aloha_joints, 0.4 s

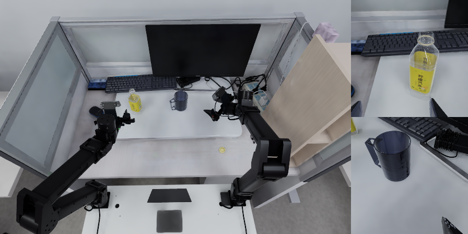R joints -3 88 59 -16 -44 -32, 400 -208 185, 54 67 -50, 76 -65 -5, 87. L joints -24 55 34 3 -22 -7, 341 228 224, 94 2 -33, 2 -100 0, 62. Camera -186 -27 950, 56 0 -83, -1 -100 0
[-0.421, 0.955, 0.588, 0.058, -0.389, -0.130, 0.71, -0.056, 1.532, 1.026, -0.273, -0.766, -0.550, 1.00]

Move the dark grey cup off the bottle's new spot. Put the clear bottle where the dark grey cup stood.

[-0.488, 1.233, 0.963, -0.176, -0.441, -0.210, 0.71, 0.058, 2.218, 2.164, -1.260, -0.804, -1.186, 1.00]
